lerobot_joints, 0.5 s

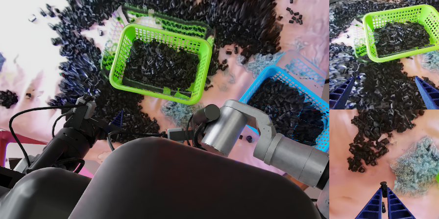R joints -48 -34 81 -92 -50 58 -128, 236 -54 74, -7 23 -97, 92 38 2, 11. L joints 41 16 -15 -117 9 13 94, 235 219 157, 79 -12 -60, -15 -99 0, 103. Camera 139 9 1035, 15 5 -99, 29 -96 0
{"right_j1.pos": -48.4, "right_j2.pos": -33.9, "right_j3.pos": 81.2, "right_j4.pos": -91.6, "right_j5.pos": -49.6, "right_j6.pos": 57.7, "right_j7.pos": -127.5, "right_grip.pos": 10, "left_j1.pos": 41.3, "left_j2.pos": 16.3, "left_j3.pos": -14.6, "left_j4.pos": -117.0, "left_j5.pos": 9.5, "left_j6.pos": 13.2, "left_j7.pos": 93.8, "left_grip.pos": 100}

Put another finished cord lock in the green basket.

{"right_j1.pos": -44.5, "right_j2.pos": -33.1, "right_j3.pos": 65.6, "right_j4.pos": -90.2, "right_j5.pos": -45.2, "right_j6.pos": 51.4, "right_j7.pos": -102.0, "right_grip.pos": 0, "left_j1.pos": 41.3, "left_j2.pos": 16.3, "left_j3.pos": -14.6, "left_j4.pos": -117.0, "left_j5.pos": 9.5, "left_j6.pos": 13.2, "left_j7.pos": 93.8, "left_grip.pos": 100}
